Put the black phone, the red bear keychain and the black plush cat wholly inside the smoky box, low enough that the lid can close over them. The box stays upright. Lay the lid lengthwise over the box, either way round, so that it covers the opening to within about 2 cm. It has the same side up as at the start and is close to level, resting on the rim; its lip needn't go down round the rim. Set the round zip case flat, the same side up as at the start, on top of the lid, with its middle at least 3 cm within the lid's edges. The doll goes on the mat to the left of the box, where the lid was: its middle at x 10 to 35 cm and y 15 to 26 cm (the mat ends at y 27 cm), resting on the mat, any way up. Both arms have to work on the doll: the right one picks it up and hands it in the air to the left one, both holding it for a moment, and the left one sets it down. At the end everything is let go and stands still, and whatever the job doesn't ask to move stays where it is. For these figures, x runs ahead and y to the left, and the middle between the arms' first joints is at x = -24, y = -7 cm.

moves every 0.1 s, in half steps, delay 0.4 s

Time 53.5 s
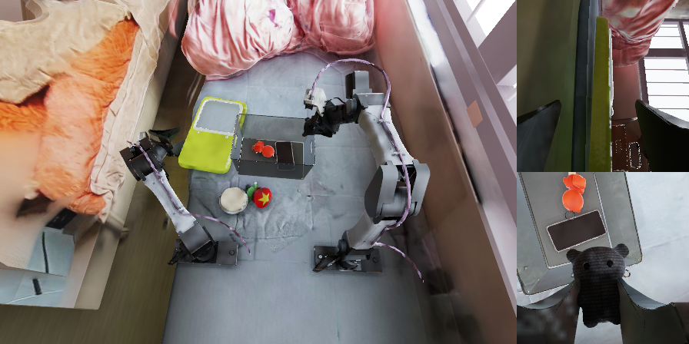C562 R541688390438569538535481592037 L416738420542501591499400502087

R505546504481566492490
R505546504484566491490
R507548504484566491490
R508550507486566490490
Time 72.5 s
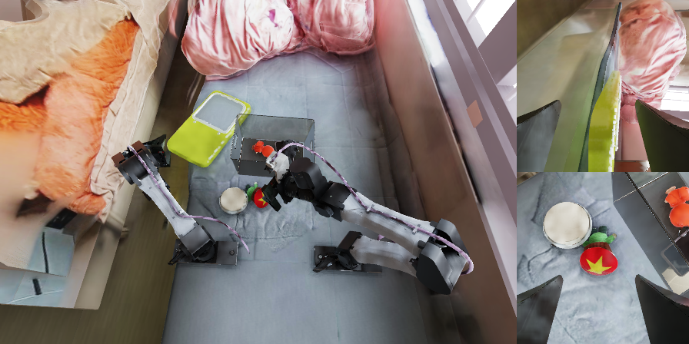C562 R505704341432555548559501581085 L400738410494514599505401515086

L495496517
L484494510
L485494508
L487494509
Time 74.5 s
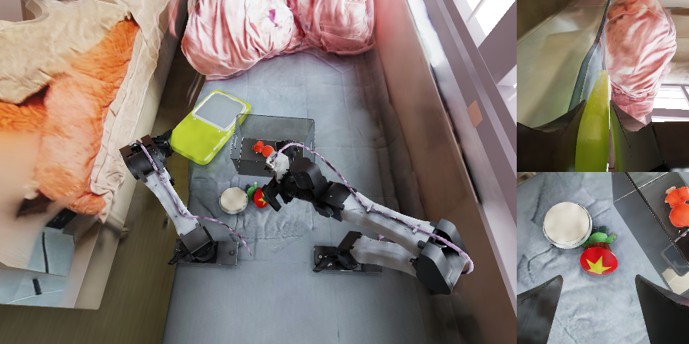C562 R505704341432555548559501581085 L406731417495509599504401510026

L498422493505500497490
L500394494507500496490
L501384496509500497490
L502388494508500494490
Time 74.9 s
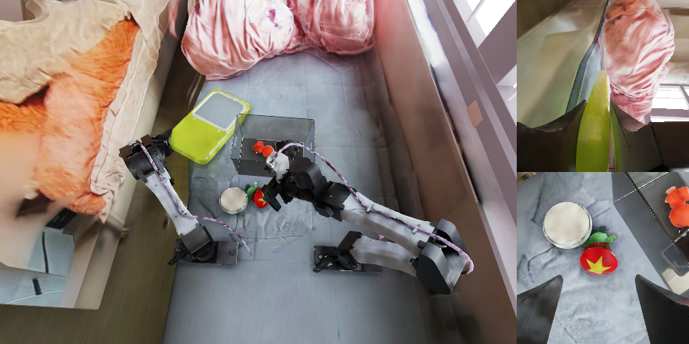C562 R505704341432555548559501581085 L406730418495509599504401510026

L502394492507500490490
L502396492507502490490
L502396492508502488490
L502428494507502490490
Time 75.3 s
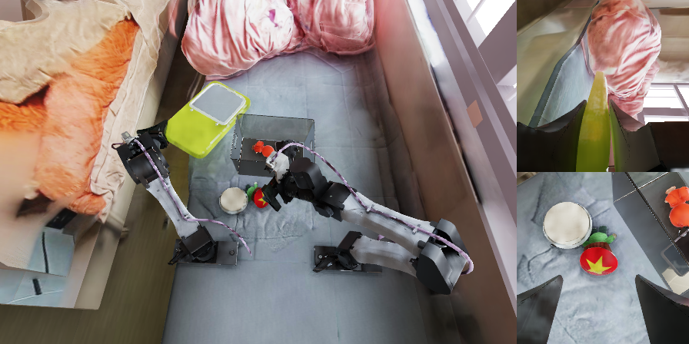C562 R505704341432555548559501581085 L405714418494506600505400507025

L499454498508502494490
L498480501504502493490
L498490501502502494490
L498490501502502494490
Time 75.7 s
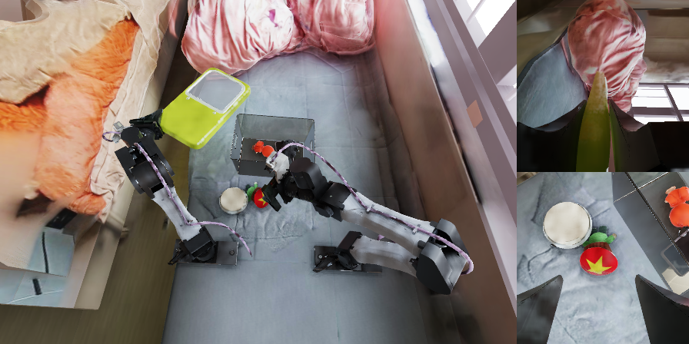C562 R505704341432555548559501581085 L406698417494504600503400505025

L498488501504502495490
L498486501504502495490
L498488501
L496490501
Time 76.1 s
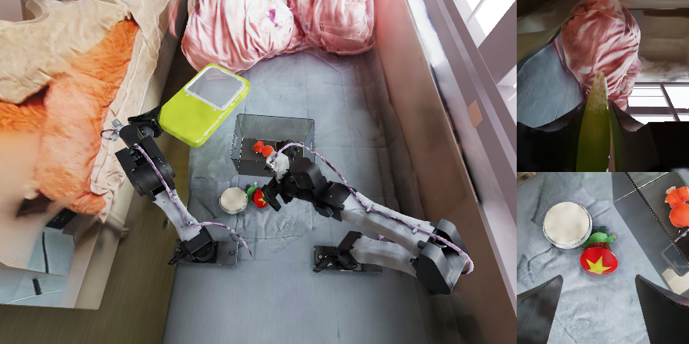C562 R505704341432555548559501581085 L406695417494503600502400504025

L496494501
L496496501
hold
hold
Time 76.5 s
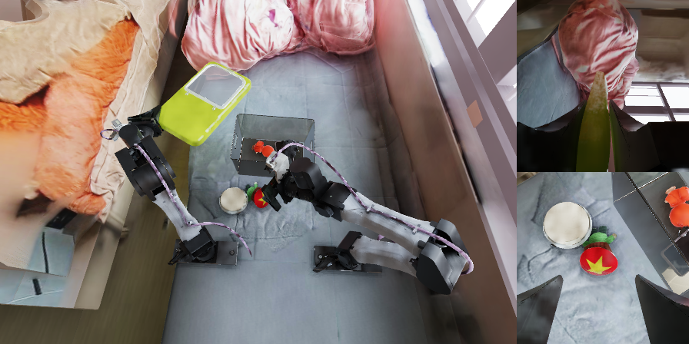C562 R505704341432555548559501581085 L406694417495503600499400503025

hold
hold
L529492500499512502490
L558482503499524502490
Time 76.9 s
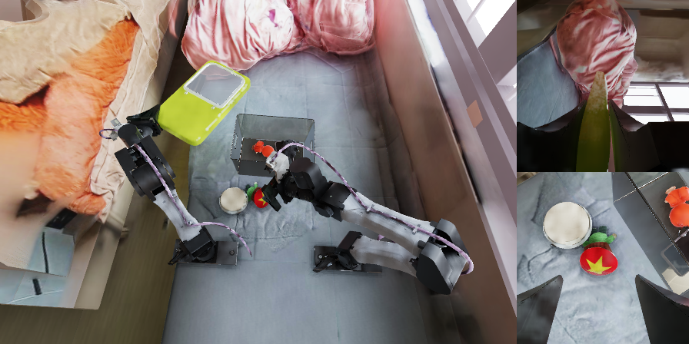C562 R505704341432555548559501581085 L406694417495502600499400502025

L570476502499528502490
L586466505501536502490
L603462506503540503490
L597470504503538503490
L599478503501540502490
L601484504499540502490
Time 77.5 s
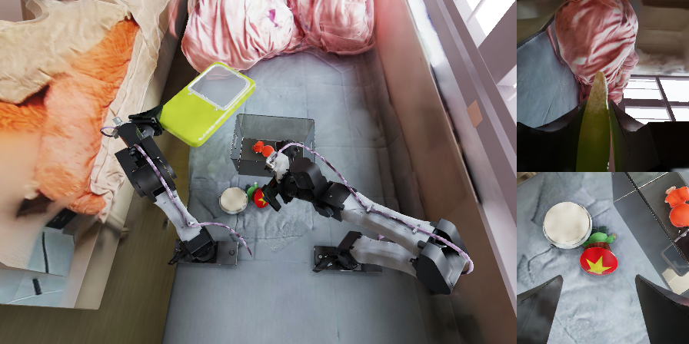C562 R505704341432555548559501581085 L409693417501503600499400503025

L594488501499536502490
L598490500499538502490
L601492499499540502490
L592494499499536502490
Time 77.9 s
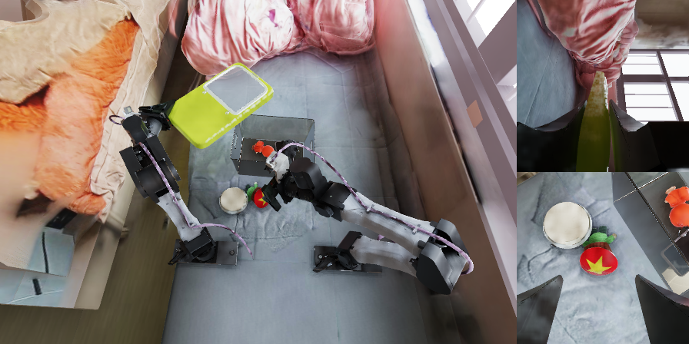C562 R505704341432555548559501581085 L423688418521501598500400501025

L597502498499538502490
L599512499498540501490
L592516501496536501490
L594528501494538500490
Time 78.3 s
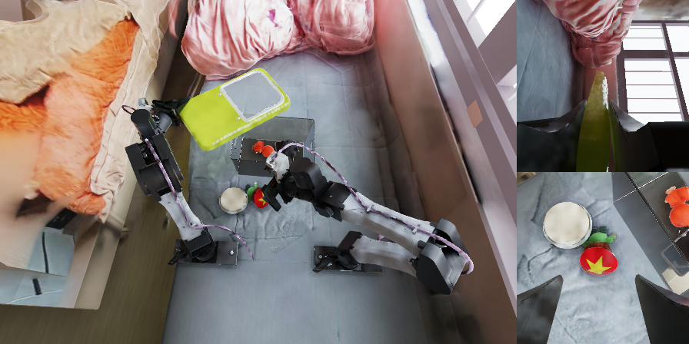C562 R505704341432555548559501581085 L436686419539501592500400501025

L595540504492538500490
L587546503489534501490
L591544503489536501490
L587540501491536502490
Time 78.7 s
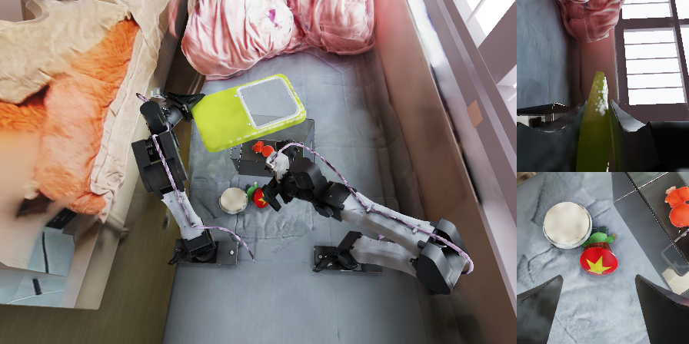C562 R505704341432555548559501581085 L450682419556498583502400497025

L585540503491534502490
L561542500491524502490
L552542499492520500490
L546540501492518500490
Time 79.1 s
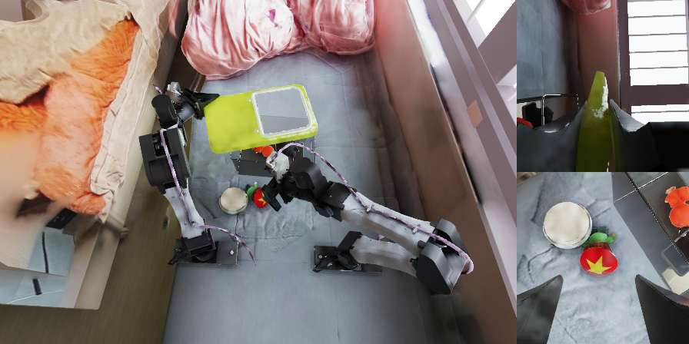C562 R505704341432555548559501581085 L461683420568499573502400497025

L549540504492518500490
L548538502491516502490
L541538502489514501490
L535540502489512501490
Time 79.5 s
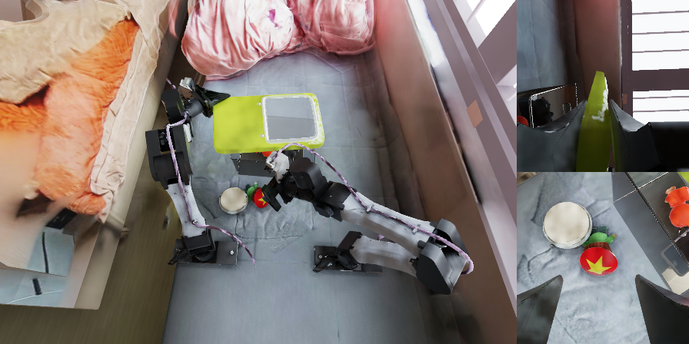C562 R505704341432555548559501581085 L472683420578500562502400497025

L533540502492512500490
L533542502492512500490
L535542500490512499490
L531538501489510501490
